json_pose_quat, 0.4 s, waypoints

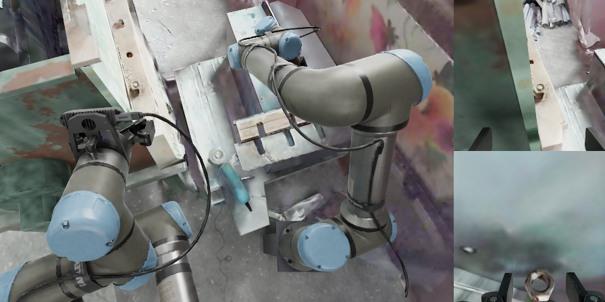R 618 -346 24, -23 -63 -74, 91 -41 7, 54. L 264 210 413, 80 19 -57, 16 -98 -9, 88. Camera 13 -16 911, 34 -1 -94, 0 -100 2
{"right": {"position": [0.618, -0.346, 0.024], "rotation": [0.219, 0.792, 0.495, -0.283], "gripper": 0.054}, "left": {"position": [0.264, 0.210, 0.413], "rotation": [0.079, -0.884, -0.051, -0.458], "gripper": 0.088}}

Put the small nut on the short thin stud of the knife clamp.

{"right": {"position": [0.618, -0.347, 0.023], "rotation": [0.220, 0.791, 0.495, -0.283], "gripper": 0.000}}
